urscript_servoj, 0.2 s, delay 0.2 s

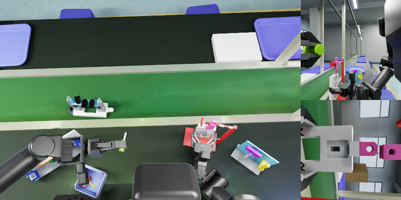R joints 12 -29 41 -83 -14 -36 -50, 388 -225 107, 98 -19 2, -19 -98 0, 80. L joints -43 94 -71 -126 -40 -41 34, 255 144 377, 12 -99 0, 0 0 -100, 15. Camera 76 23 1252, 38 2 -92, 1 -100 -2
servoj([0.2014, -0.5051, 0.7181, -1.4520, -0.2368, -0.6344, -0.8777]) # right
rq_move(63) # right
servoj([-0.7557, 1.6345, -1.2332, -2.2054, -0.6930, -0.7165, 0.5961]) # left
rq_move(219) # left

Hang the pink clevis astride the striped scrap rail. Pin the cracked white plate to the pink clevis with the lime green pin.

servoj([0.2087, -0.5118, 0.7130, -1.4665, -0.2396, -0.6277, -0.8820]) # right
rq_move(163) # right
rq_move(255) # left
